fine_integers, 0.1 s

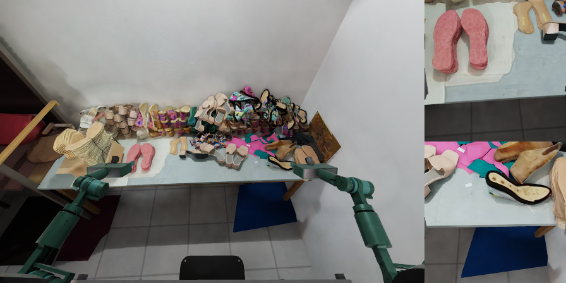R 547 -461 410, 72 1 -70, 2 -100 1, 80. L 552 458 414, 72 -1 -69, -1 -100 1, 80. Base. Camera 60 -1 1183, 64 0 -77, 0 -100 0
54699,-46106,41041,-28943,-375,-12191,8000,55203,45751,41411,28758,-18,12308,8000,0,0,0

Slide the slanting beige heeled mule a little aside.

54699,-46106,41041,-28946,-384,-12198,8000,55213,45743,41423,28739,-14,12330,8000,1012,11,1
